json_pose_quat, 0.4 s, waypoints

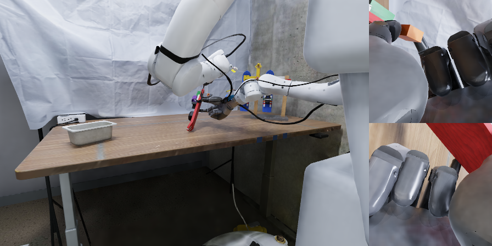R 582 37 108, 36 92 -11, -51 30 81, 49, tips -75 -136 221, -75 -198 222, -31 -144 124, -10 -148 122, 4 -150 111. L 581 15 239, 81 24 -53, 58 -45 68, 17, tips -48 147 223, -47 175 225, -23 143 133, -3 147 129, 11 154 117. Camera -321 512 228, 90 -39 -20, -40 -92 0
{"right": {"position": [0.582, 0.037, 0.108], "rotation": [0.319, -0.092, 0.740, 0.585], "gripper": 0.049, "thumb": [-0.075, -0.136, 0.221], "index": [-0.075, -0.198, 0.222], "middle": [-0.031, -0.144, 0.124], "ring": [-0.010, -0.148, 0.122], "little": [0.004, -0.150, 0.111]}, "left": {"position": [0.581, 0.015, 0.239], "rotation": [0.153, 0.717, 0.501, 0.461], "gripper": 0.017, "thumb": [-0.048, 0.147, 0.223], "index": [-0.047, 0.175, 0.225], "middle": [-0.023, 0.143, 0.133], "ring": [-0.003, 0.147, 0.129], "little": [0.011, 0.154, 0.117]}}

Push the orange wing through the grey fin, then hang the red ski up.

{"right": {"position": [0.582, 0.036, 0.108], "gripper": 0.004, "index": [-0.074, -0.198, 0.222]}, "left": {"position": [0.590, -0.006, 0.248], "rotation": [0.146, 0.728, 0.475, 0.472], "gripper": 0.000, "index": [-0.047, 0.175, 0.224]}}
